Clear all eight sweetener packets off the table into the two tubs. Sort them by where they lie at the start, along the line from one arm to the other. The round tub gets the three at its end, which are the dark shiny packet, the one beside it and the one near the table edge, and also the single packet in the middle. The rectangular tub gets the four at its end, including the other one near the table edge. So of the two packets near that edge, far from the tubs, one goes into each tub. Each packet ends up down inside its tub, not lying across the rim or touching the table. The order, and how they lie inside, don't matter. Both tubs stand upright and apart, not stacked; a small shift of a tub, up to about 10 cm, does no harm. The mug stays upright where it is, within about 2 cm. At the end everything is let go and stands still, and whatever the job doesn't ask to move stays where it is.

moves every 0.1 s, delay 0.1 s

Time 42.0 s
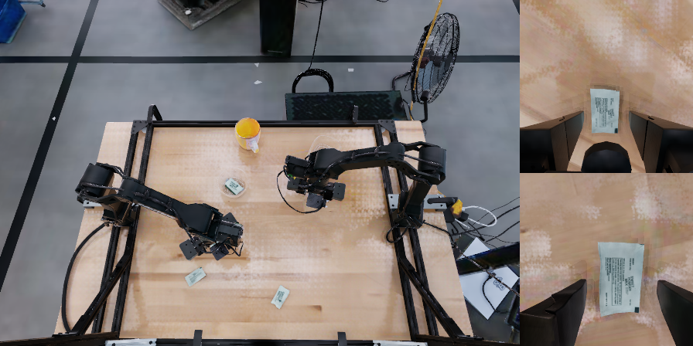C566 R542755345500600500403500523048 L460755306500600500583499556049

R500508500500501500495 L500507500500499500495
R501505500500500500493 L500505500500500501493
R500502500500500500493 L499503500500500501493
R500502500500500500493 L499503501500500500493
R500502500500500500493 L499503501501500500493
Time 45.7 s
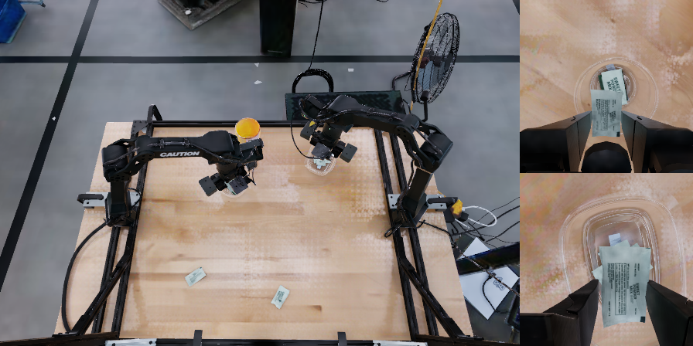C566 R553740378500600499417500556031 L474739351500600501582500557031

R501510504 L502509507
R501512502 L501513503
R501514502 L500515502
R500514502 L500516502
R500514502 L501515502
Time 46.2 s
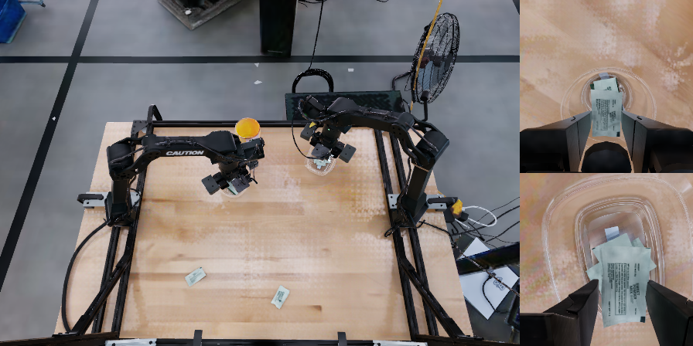C566 R553746380500600499417500556031 L474745353500600501582499557031

R500513501 L501515502500499500500
R500508501501499500518 L500509501500499500519
R500503500501500500518 L499504500500500500519
R500500500501500500513 L500500500500500500513
hold
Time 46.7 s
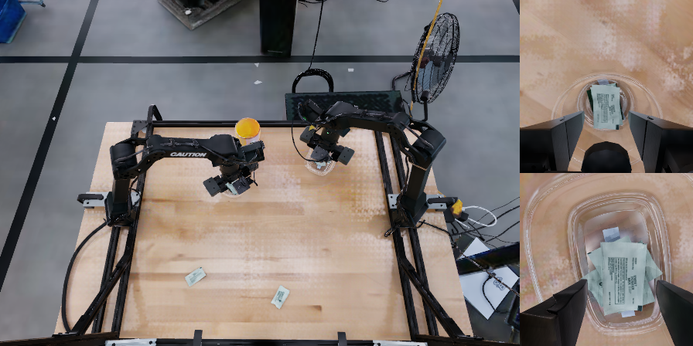C566 R553750380500600499417500555047 L474750354500600501582499557048

hold
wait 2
R500483499500503500500 L499484499500503500500
R500467498500506500500 L498468498500506500500
R496461487500512501500 L493461488500512500500
R493464476499517501500 L488464477500518500500
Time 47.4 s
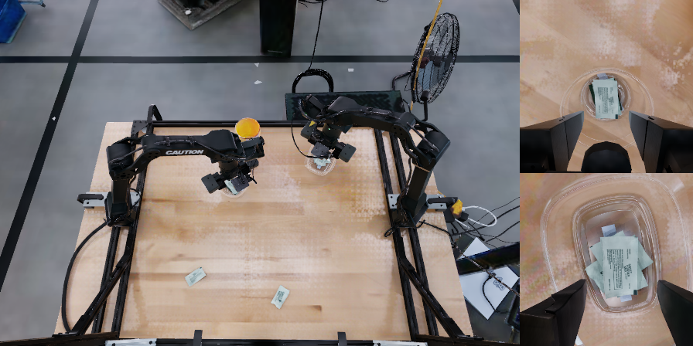C566 R553742379500600500420500560048 L474742353500600501585499553049

R487466466499520501500 L483467467501520500500
R487466460499521500500 L481467461501520500500
R492480474500512500500 L488481475500512500500
R497493492500504501500 L495494493500504500500
hold
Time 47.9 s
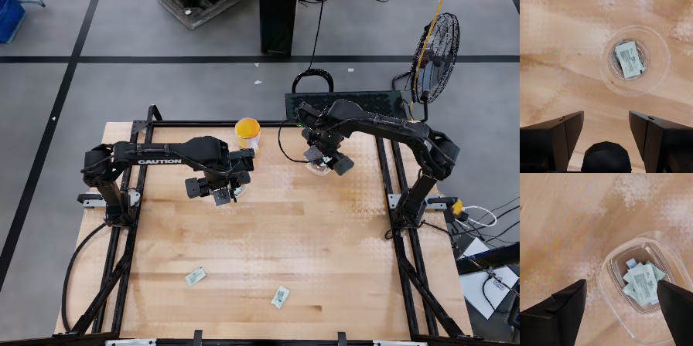C566 R549728365500600500440500580048 L468728339501600501596499528049

hold
hold
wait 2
L501501496500502500500
L501503484500507500500
L500507469500514500500
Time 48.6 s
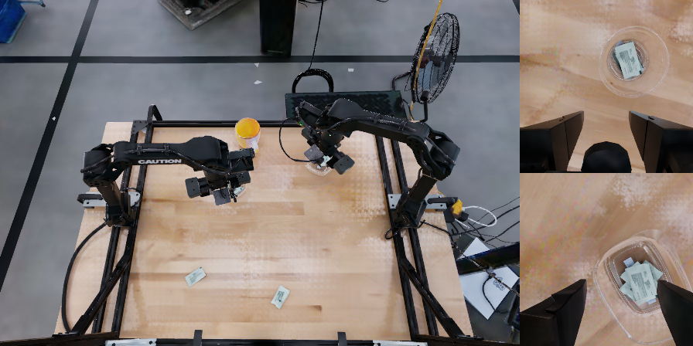C566 R549728366500600500439500579048 L468728338501600501597499526049

L498510455500521501500
L494513444500526500500
L488514437500530500500
L481516433500533500500
L473517432500534500500
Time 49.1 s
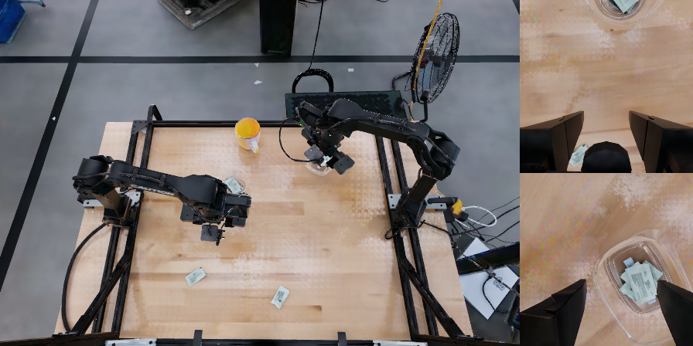C566 R549728366500600500439500579048 L465734313501600501599499484049

L466518435500535500500
L462517442500534500500
L460516450500532500500
L461514458500528500500
L465512468500523501500
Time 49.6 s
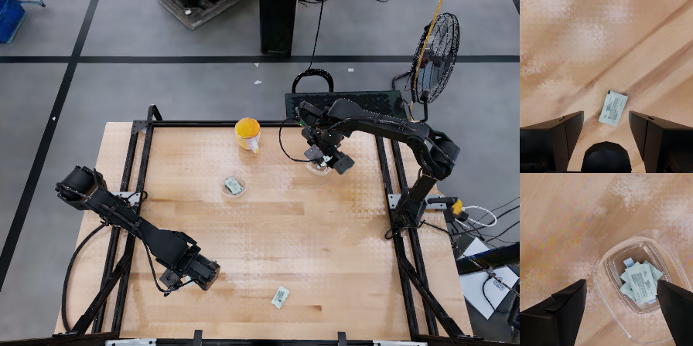C566 R549728366500600500439500579048 L449742283501600500574499433049

L473509478500517500500
L483506488500511500500
L494502495500505500500
hold
hold
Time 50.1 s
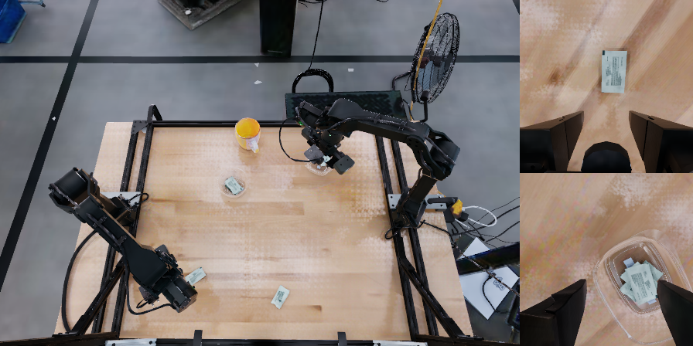C566 R549728366500600500439500579048 L439745275501600500557499418049

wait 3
R496499498
R485500491500498500500
R471500480500496500500
R458502468500495500500
R449504456500494500500
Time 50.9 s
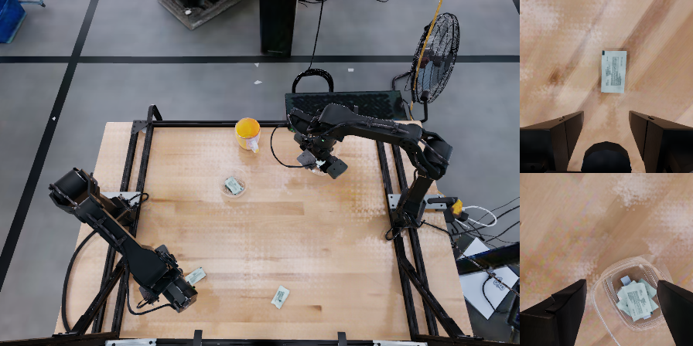C566 R541728360499600500436500577048 L439745275501600500557500418049

R444506441500492500500
R444508426499491500500
R449511413499491500500
R458514403500491500500
R470517395500491500500
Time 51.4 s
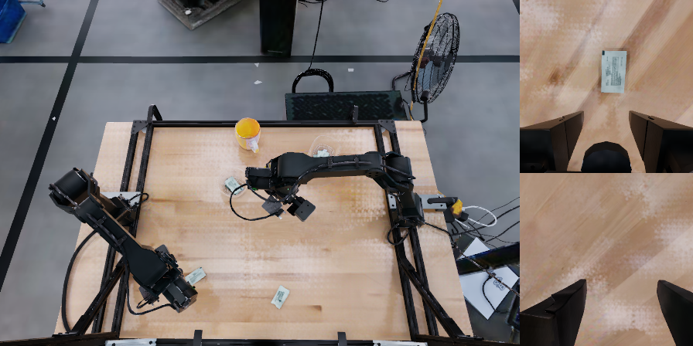C566 R515733325500600499426500567048 L439745275501600500557500418049

R483518394499491500500
R494519399499492500500
R504518409500493500500
R510516424500495500500
R512513444500496500500
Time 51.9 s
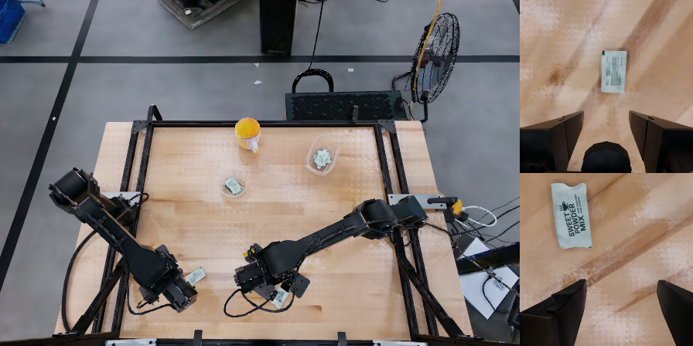C566 R511743275500600499417501555048 L439745275501600500557500418049

R508507467
R503503488
R499500498
hold
hold
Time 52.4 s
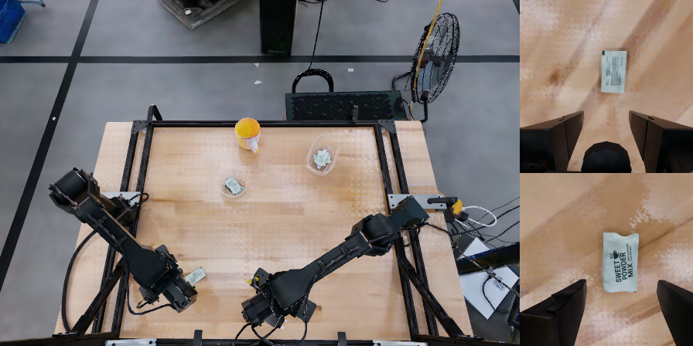C566 R514746264500600500416501554048 L439745275501600500557500418049

hold
hold
R500503500 L504503502
R500506500 L509507504
R501509500 L511509504
R500509500 L511510504
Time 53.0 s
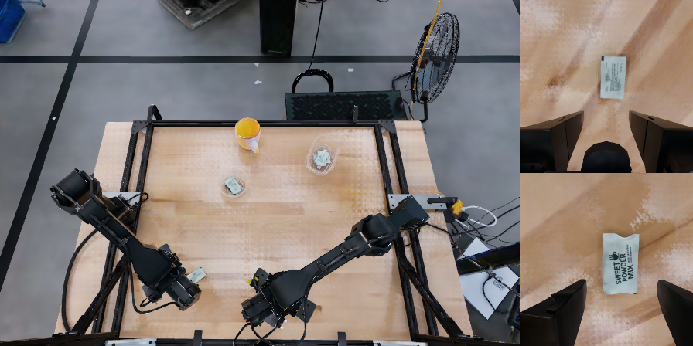C566 R514747264501600500416501554048 L441747276501600500557500418049

R500507499 L511509504
R500507499 L511509505
R500508500500499500500 L511509505
R500508500 L511509504
R500511499 L508511502
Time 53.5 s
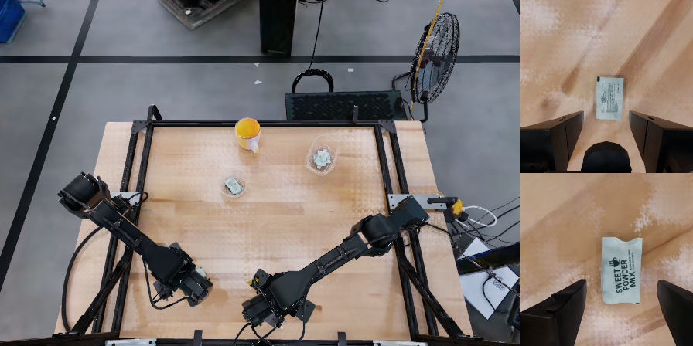C566 R514751264500600499416501553048 L447752278501600500557500418049

R500514499 L504513501
R500514500 L502513500
R500510500500500500495 L501510500500499500495
R500508500500500500495 L501507500500499500495
R500505500500500500493 L500505500500499500493
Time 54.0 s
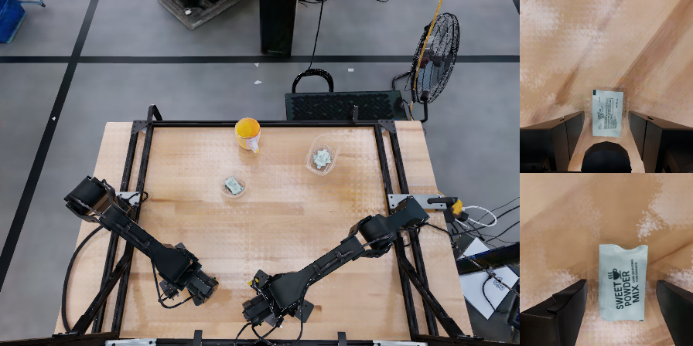C566 R513756264500600499415500553046 L449757279501600500557500418046

R500503500500500500493 L500503500500500500493
R500503500500500500493 L499503500500500500493
R501503500500500500493 L499502500500500500493
R501502500500500500493 L499502500500500500493
R501503501501499499493 L500502500500500500493
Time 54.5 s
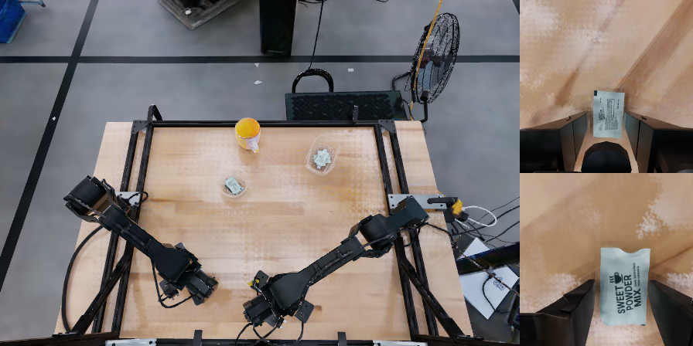C566 R513757263499600499415500553035 L449757279501600500558500418037

R500503501501500499493 L499501499499501500493
R500502501500500500495 L499501500500500500493
R504488511500500500495 L503486509500500500493
R508474520500500499506 L506472518500500500495
R511466531 L511463531500495500495
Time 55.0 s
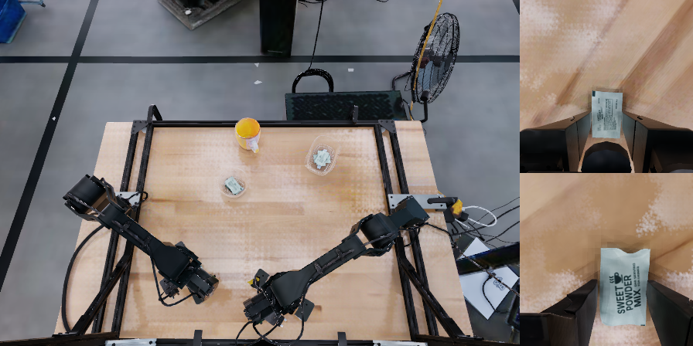C566 R514754266500600499415500553033 L450754281502600500558499419032

R514464538 L513464538500490500506
R516468544 L516466543500484500500
R517470545501500500500 L517468545500481500500
R518470545 L517468546500480500500
R518470546 L516468545500480500500
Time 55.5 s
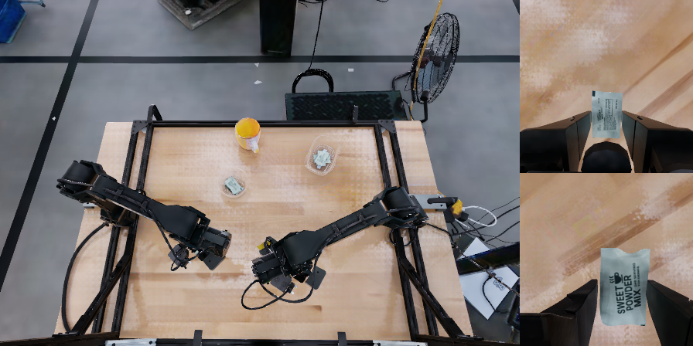C566 R521737286500600499416501554033 L456737301501600500575500433032

R517470546 L516468545500481500500
R518471545 L516468545500481499500
R518470545 L516469545500480499500
R518470546501499500500 L516468546500480500500
R510482528 L510481527500488500500
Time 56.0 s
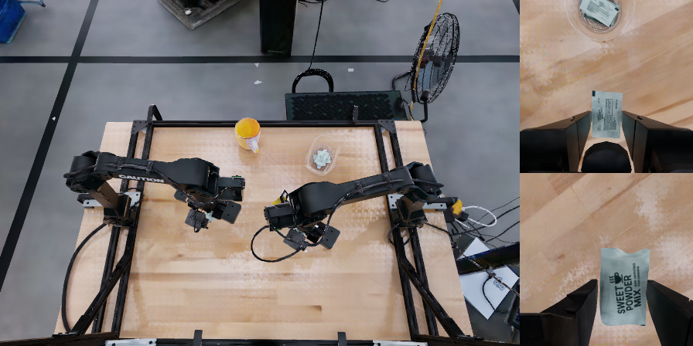C566 R529721309500600499416500554033 L465721324501600500593499462032

R503494509 L503494509500496500500
hold
hold
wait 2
R500502505
R498506519
